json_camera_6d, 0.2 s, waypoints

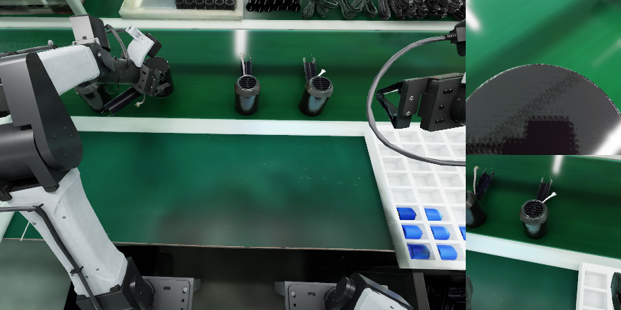R 287 -103 370, -13 -42 90, 98 -17 7, 98. L -210 -226 654, 47 -23 85, 77 58 -27, 74. Camera 571, -1 -45 -89
{"right": {"position": [0.287, -0.103, 0.370], "rotation": [-0.122, -0.894, -0.431, 0.984, -0.167, 0.068], "gripper": 0.098}, "left": {"position": [-0.210, -0.226, 0.654], "rotation": [0.430, -0.785, -0.447, 0.771, 0.577, -0.270], "gripper": 0.074}}

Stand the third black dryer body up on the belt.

{"right": {"position": [0.287, -0.103, 0.370], "rotation": [-0.121, -0.896, -0.428, 0.984, -0.165, 0.067], "gripper": 0.098}, "left": {"position": [-0.207, -0.213, 0.672], "rotation": [0.418, -0.787, -0.453, 0.753, 0.580, -0.312], "gripper": 0.034}}
